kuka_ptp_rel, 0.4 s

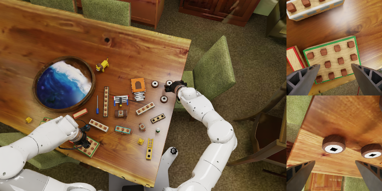R joints -3 -50 -35 -63 -73 -12 2, 685 -244 59, 68 20 -71, -29 96 0, 70. L joints -57 -42 89 -118 -92 39 -16, 305 304 91, -1 -5 -100, -72 -70 5, 55. Camera 55 -39 1285, 41 -1 -91, -4 -100 -1

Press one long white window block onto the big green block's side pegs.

R: GRIP(69.4)
L: PTP_REL {A1 13.17, A2 -8.98, A3 -7.66, A4 16.39, A5 28.74, A6 -29.20, A7 -24.62}
L: GRIP(49.6)
